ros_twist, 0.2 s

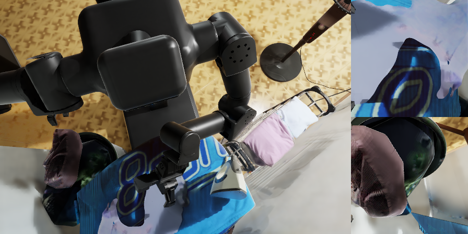R -69 -491 -118, 82 -13 -56, 54 -18 82, 103. L 374 -87 64, 49 -44 -75, -87 -28 -40, 107. Camera 270 11 938, -20 6 -98, 27 96 0

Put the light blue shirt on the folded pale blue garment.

right_twist: {linear: {x: -0.016, y: 0.001, z: -0.017}, angular: {x: -0.03, y: 0.01, z: -0.02}}
right_gripper: {position: 0.103}
left_twist: {linear: {x: 0.009, y: -0.015, z: 0.001}, angular: {x: 0.03, y: 0.00, z: -0.01}}
left_gripper: {position: 0.107}
